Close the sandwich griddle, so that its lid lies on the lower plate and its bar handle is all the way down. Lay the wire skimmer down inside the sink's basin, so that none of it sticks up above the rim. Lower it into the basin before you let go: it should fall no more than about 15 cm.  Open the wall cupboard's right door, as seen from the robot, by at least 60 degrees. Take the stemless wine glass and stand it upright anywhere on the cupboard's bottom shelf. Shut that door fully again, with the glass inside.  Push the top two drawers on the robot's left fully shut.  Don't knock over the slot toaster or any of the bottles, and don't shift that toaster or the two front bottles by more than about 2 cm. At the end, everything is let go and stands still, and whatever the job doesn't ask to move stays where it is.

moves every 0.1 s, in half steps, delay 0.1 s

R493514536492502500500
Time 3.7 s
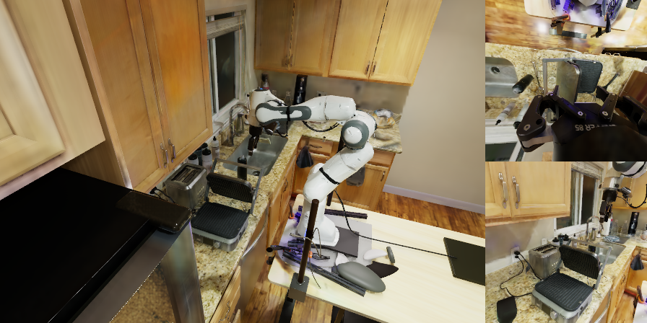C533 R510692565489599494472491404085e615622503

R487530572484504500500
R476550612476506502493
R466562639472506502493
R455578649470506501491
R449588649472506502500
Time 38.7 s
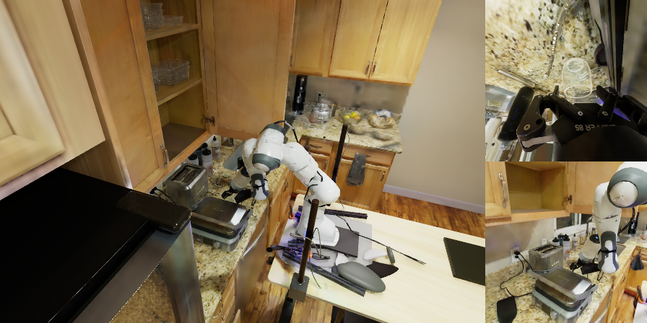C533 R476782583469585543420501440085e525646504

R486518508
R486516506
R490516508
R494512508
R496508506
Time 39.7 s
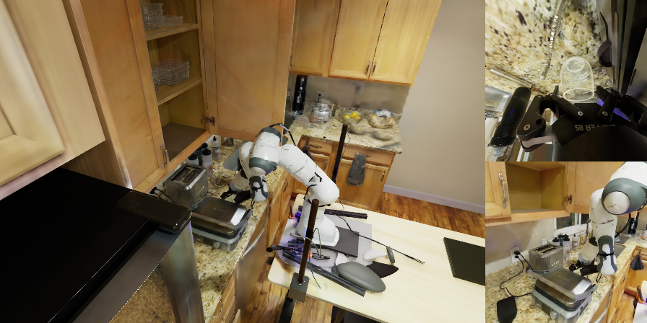C533 R474784585466584543421500439085e522650505

R502496496
R502496496
R502496496
R502496496
R502496496
R502496496
R502496496
R502496496
R504498496
R504500498
R504500498
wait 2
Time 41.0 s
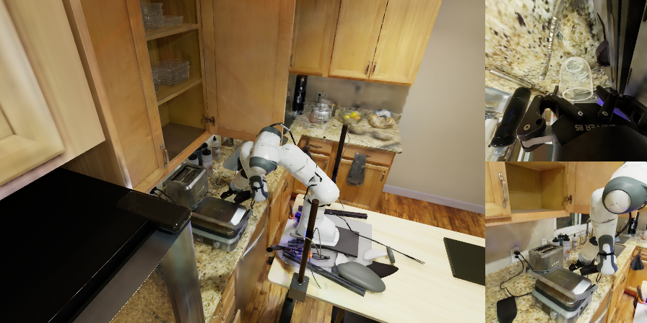C533 R474784584466584543421499439085e522650505

hold
hold
R502500502500500498460
R502500502500500498460
R502500502500500498460
R500500502500500498460
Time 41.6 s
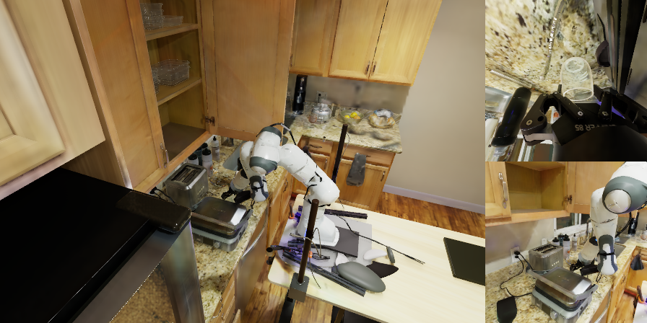C533 R474784584467584543421499439072e523649505

R500500502500500498460
R500500502500500500460
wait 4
R498478500
R498454500
R496408494
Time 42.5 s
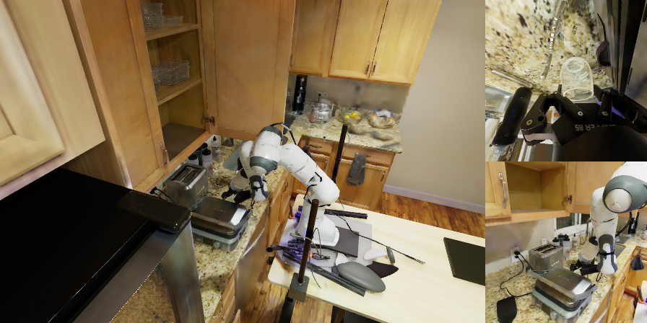C533 R474783585467584543420500439072e526646504

R494370486500502500490
R493346470
R495340456494502500490
R497356446492500500490
R501376442490500498490
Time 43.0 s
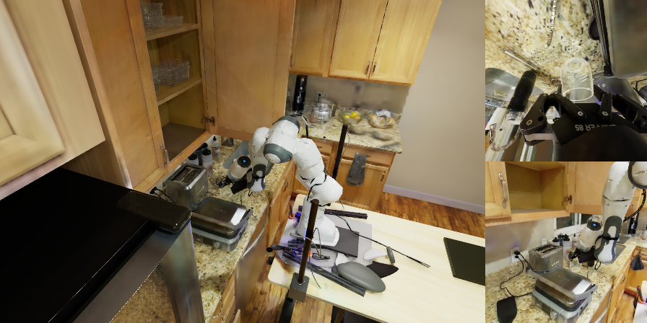C533 R471756585468582548418502443072e543631500

R499400446490498498490
R499436458492498498490
R493436464494496498490
R489426470
R486432478
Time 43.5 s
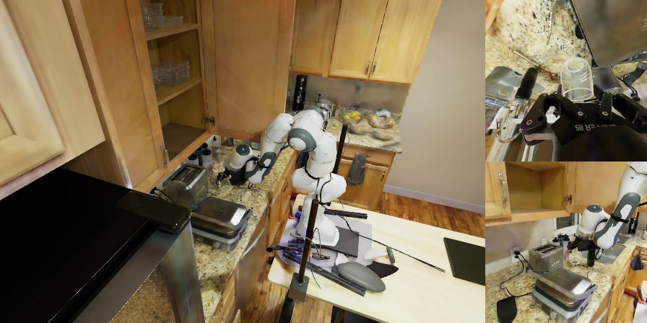C533 R471742577470584544418500443072e564621500

R478412474
R471380465504496500490
R465346459506494502490
R457310453510490502490
R457290447512486504490
